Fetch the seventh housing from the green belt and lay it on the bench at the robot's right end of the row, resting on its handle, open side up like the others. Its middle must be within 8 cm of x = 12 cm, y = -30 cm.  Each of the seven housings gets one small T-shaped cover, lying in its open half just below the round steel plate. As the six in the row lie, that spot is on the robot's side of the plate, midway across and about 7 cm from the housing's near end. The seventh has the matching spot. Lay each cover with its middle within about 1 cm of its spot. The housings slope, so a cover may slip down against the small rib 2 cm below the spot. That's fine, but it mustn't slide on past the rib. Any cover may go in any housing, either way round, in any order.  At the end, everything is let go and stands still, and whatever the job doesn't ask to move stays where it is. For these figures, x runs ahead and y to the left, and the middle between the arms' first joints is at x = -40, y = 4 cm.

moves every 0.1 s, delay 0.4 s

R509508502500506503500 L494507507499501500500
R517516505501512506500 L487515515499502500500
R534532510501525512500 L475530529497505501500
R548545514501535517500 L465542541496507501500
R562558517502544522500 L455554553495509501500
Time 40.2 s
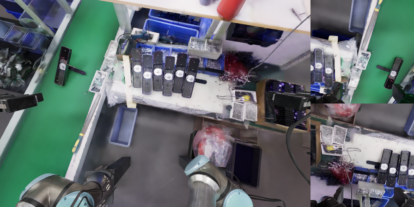C575 R595586282500587549400500499087 L413587279499588548400500498088

R571567519502551525500 L448562560495510501500
R577572520503555527500 L443567565494510501500
R580575521503557528500 L441570567494511501500
R581577521503558529500 L439571568494511501500
R581578521503559529500 L439571569494511501500
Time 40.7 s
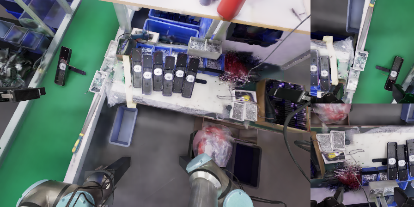C575 R607598286502587550406485530087 L404597290501590545400499505088

R581578521502559529500 L439571569494511501500
R581577522502559529500 L439572569494511501500
R582576526502560530500 L439572569494512501500
R582574530503560530500 L439572569494512502500
R582570537501547523500 L439572569494512502500
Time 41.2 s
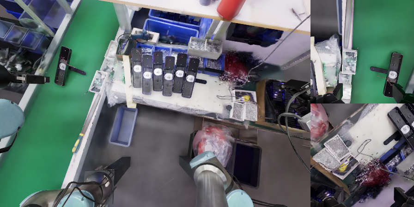C575 R634623293507587550453459578087 L385620312505593537401499517088

R582566544500533516500 L439572569494511502500
R581561552498520509500 L442574569494511501500
R580557559498510505500 L446577569494511501500
R579553565497505503500 L458578564495509501500
R578550569497502502500 L469579559496507501500
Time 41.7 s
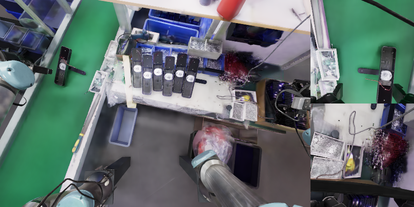C575 R656642301509588547508452588087 L369639331508595531404499528088

R576546573492501502500 L482569547497504500500
R574543576488500502500 L491558537
R568537575482500503500 L496540524
R563532573478500504500 L499525515
R551525561479500504500 L501514509
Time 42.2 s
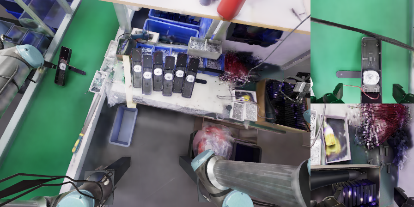C575 R683659321509590543518457588087 L355664351509596525407499537088

R540519550482500504500 L501507505
R525513534487500503500 L501504503
R515508521492500502500 L501502502
R507505512496500501500
R503503506
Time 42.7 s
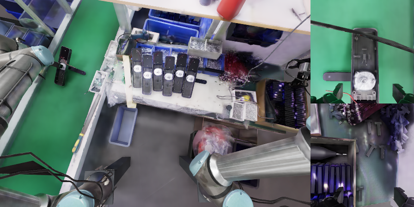C575 R701668341505597524519475595087 L354671356510597524407500537088

R501502503
hold
hold
hold
hold
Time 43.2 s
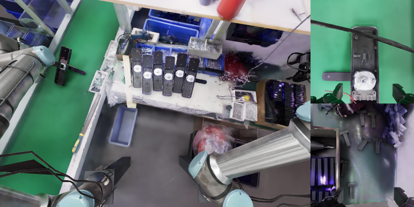C575 R703670345504598520520480596087 L355672356510597524407500537088

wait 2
L502510501
L504520502
L505527504
L506532505
L505532506500500501494
L504531506500500501494
L503524504500500501488
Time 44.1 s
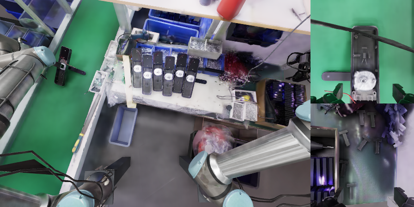C575 R703670345504598519520480596087 L355675357510596525407500537088

R501498500 L502517503500500500488
R501498500 L501511501500500500460
L501507500500500500460
L501505500500500500460
L501503500500500500460
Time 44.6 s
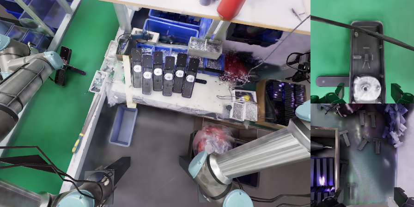C575 R703670345504598519520480596087 L356682358509596525407499538082

L500502500500500500460
L500502499500500500460
L500490499499500500460
L500477499
L500457496
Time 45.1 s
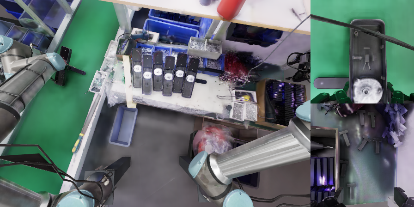C575 R703670345504598519520480596087 L357683359509596525407499537063

L498437494
L514428486
L530427477501498500490
L556443470501497500490
L578461466501496500490
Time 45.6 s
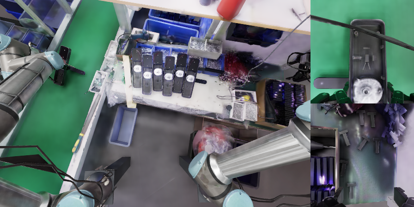C575 R703670345504598519520480596087 L357678358509597524407500537063

L594476464501495500490
L603485464501495500490
L607490463500495500490
L609492463500495500490
L610493463500495500490
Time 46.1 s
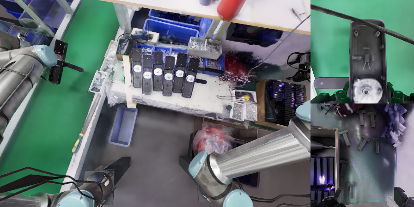C575 R703670345504598519520480596087 L374661349509597525406500535063

L610494463501495500490
L610494463501495500490
L610494463501494501490
L611494463501494501490
L611494464501494500490
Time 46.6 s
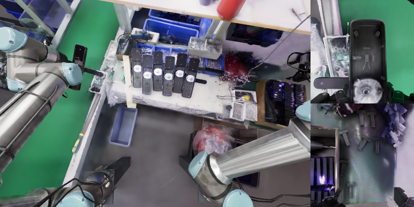C575 R703670345504598519520480596087 L404659340508597525405500530063

L612495467501495500490
L612495469501495500490
L613496473500495500490
L614496476500495500490
L615497480500496500490
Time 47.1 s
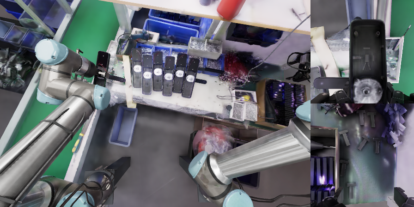C575 R703670345504598519520480596087 L437658329506597525403499525063

L616497484
L617498490
L617499493
L618500497
L618500500
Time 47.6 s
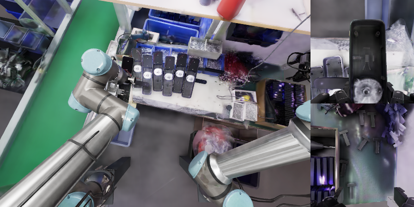C575 R703670345504598519520480596087 L475657321505597526402499520063

L618501503
L618501504
L618501505
L618502506
L618502506
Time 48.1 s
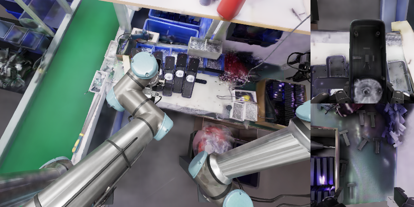C575 R703670345504598519520480596087 L510657321504597526402499519063

L618502506
L615511506
L613521506
L594540505
L576557505
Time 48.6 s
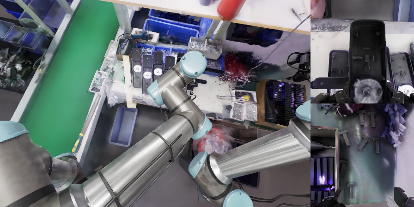C575 R703670345504598519520480596087 L545658322504597526402499519063

L552559504
L534555503
L520539502
L511524502
L506512501
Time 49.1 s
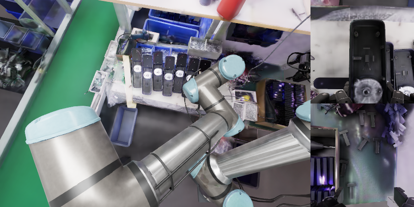C575 R703670345504598519520480596087 L570669324504597526402499519063

L503505501
L502501501
L502500501
L501499501
hold
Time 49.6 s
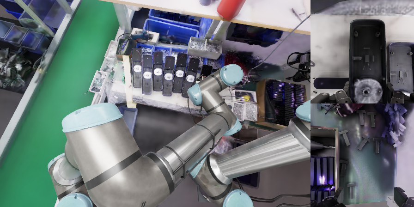C575 R703670345504598519520480596087 L575678324504597526402499519063

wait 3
L500502500
L500505500
L500508500
L500511500
L499513500
L499515499
L499515499
L499515499
L499512499
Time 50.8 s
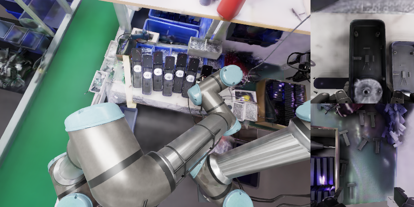C575 R703670345504598519520480596087 L576680324505596526402499519063

L499508499
L498508499
L500500500500500500490
hold
hold
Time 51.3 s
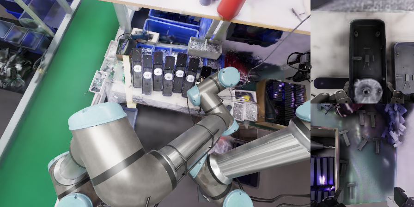C575 R703670345504598519520480596087 L576682325505596527402500519063

hold
L500500500500500500514
L500500500500500500514
L500500500500500500514
L500500500500500500513
L500487500500500500512
L500475501
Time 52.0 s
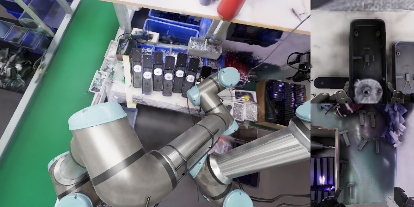C575 R703670345504598519520480596087 L576682325505596527402500519063

L494450501
L488429501
L464425496501499500500
L440428491502499500500
L418440484503498500500
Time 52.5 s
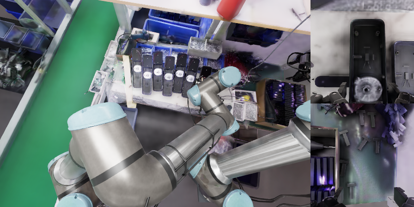C575 R703670345504598519520480596087 L576677325505596527402500519076

L402452480504498500500
L393460477505498500500
L388465476505498499500
R489502503498499500492 L386467475505498499500
R478504505497498500492 L385469474505498499500
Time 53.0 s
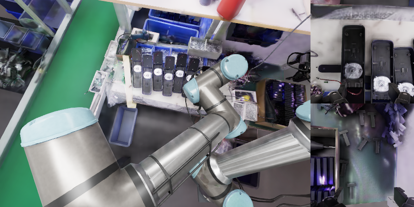C575 R703670345504598519520480596087 L562658323505596529402500518076

R460508510494497501477 L385469474505498499505
R444511513492496501477 L385470474505498500505
R433511515490495501467 L385471473504498500506
R426511517489494501470 L385472472504497500506
R422512517489493501464 L385474471504497500500
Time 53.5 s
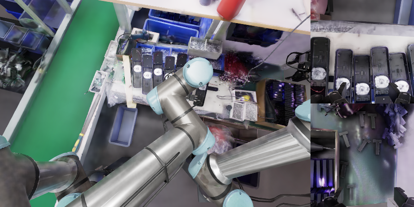C575 R699671346503598517518483597081 L525646315505594534401500516076

R421512518489493501470 L385475470505497500500
R428520516490494501469 L384478468505498500500
R435527515491494501476 L384479467505498500500
R453538510493496501484 L384481466504498500500
R469547506495497501490 L385482465504498499500
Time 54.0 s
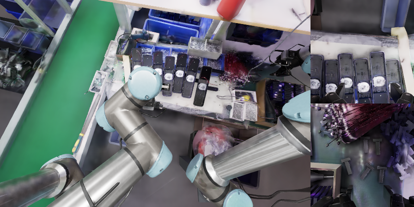C575 R678675352501600506512494599045 L491637307505592539401499513082

R482545503497499501500 L386484464504498499500
R491541501 L386484463504498499500
R495529500 L391485464504498500505
R498519500 L396486465504498500505
R499511500 L414489471503498500505
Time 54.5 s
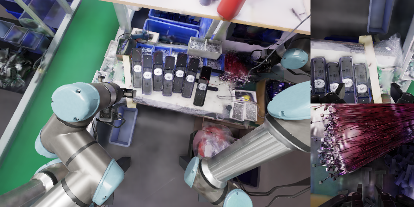C575 R665684355500600500509500600025 L460631298504590543401499511082

R499506500 L430491476503498500505
R499503499 L453495483
R499502499 L471498489
L484500493
L492501496
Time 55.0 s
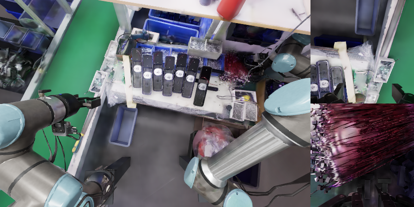C575 R664691355500600499509501600025 L430627289504588547400499509087

L496501498
L498501499
hold
hold
hold
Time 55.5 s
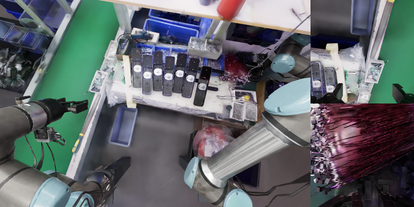C575 R663692355500600499509501600025 L423626286503588548400499508087

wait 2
R500500501
R500502501
R500503500
R500504500
R500505500
R500505500
R500506500
R500506500
R500507500
R500500500
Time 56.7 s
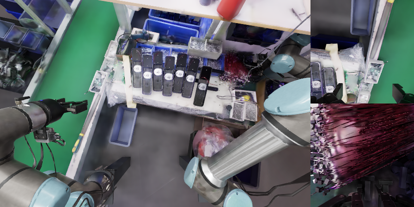C575 R663692355500600499509501600025 L423626286503588548400499508087

hold
hold
hold
hold
hold
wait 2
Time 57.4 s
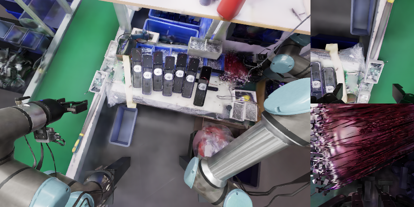C575 R663692355500600499509501600025 L423626286503588548400499508087

R499499500
R500499500500500500475
R500499500500500500475
R500499500500500500475
hold
R500487498501500500485
R499474496501500500491
R497449491507501499491
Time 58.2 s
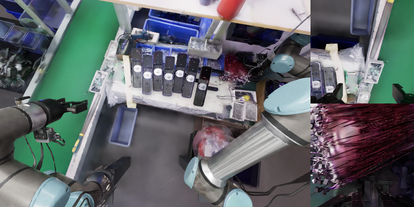C575 R664692355500600499509501600016 L423626286503588548400499508087

R495428486513503498491
R481430464519505497491
R468438444524506496491
R455452426526507496491
R446463413527507496491
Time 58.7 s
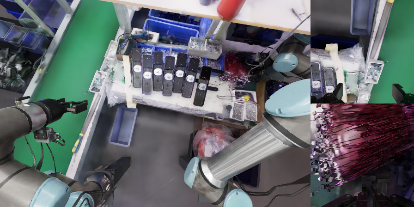C575 R663683353500600504510496599010 L423626286503588548400499508087

R438473407526507496491
R433479404524507496491
R428485405518505497491
R424490406512503498491
R416496414507502499491
